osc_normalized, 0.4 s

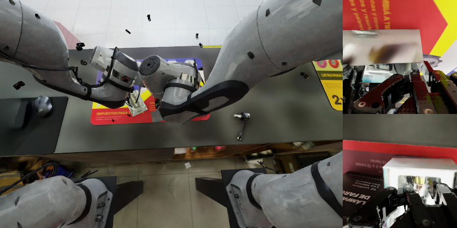R 361 -33 40, 2 -22 -97, -6 97 -22, 27. L 467 1 64, 5 -68 -73, 100 7 0, 14. Camera 77 5 711, 36 -4 -93, -5 -100 2

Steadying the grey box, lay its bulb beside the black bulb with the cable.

[0.002, 0.002, 0.001, 0.001, -0.005, 0.001, 0.40, -0.002, 0.000, 0.001, 0.000, 0.000, 0.000, 1.00]
